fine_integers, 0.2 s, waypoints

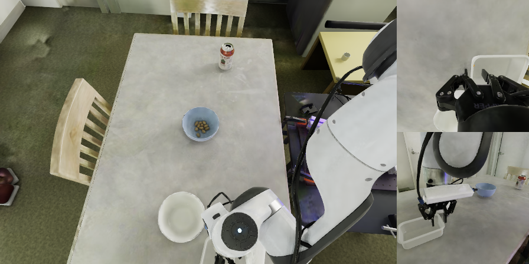R 471 381 40, 1 5 -100, 19 98 5, 47. Camera 540 395 852, 4 -45 -89, -100 -7 0
47083,38055,3997,2951,31232,777,4707

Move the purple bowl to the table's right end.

47437,35976,9885,2915,31248,813,4561
